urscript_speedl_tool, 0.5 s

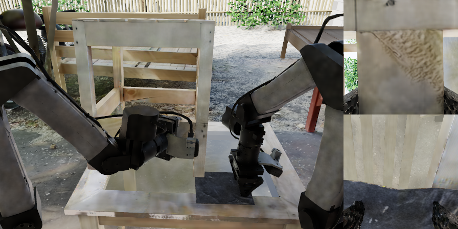R 202 525 589, -3 100 -1, 4 -1 -100, 70. L 12 364 631, 48 16 86, -5 99 -16, 60. Camera 540, 0 45 89, 100 0 0

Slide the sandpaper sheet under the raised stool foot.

speedl(in_tool([-0.020, 0.004, 0.001, 0.00, -0.06, -0.01]), a=5) # right
rq_move(65) # right
speedl(in_tool([-0.001, 0.028, -0.005, 0.02, 0.00, 0.01]), a=5) # left
rq_move(201) # left
